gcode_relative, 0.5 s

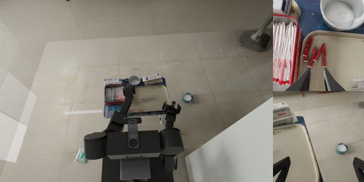R 406 -326 81, 91 -27 -32, -29 -96 -2, 99. L 546 35 88, 52 0 -85, 12 -99 7, 21. Camera -197 -27 1294, 52 0 -85, -4 -100 -2

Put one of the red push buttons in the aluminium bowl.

T1 G91 G1 X-8.2 Y-23.4 Z3.9 A-0.3 B-0.7 C-3.7 S99.1
T2 G91 G1 X11.2 Y-16.1 Z-27.0 A2.0 B6.6 C-0.6 S15.0
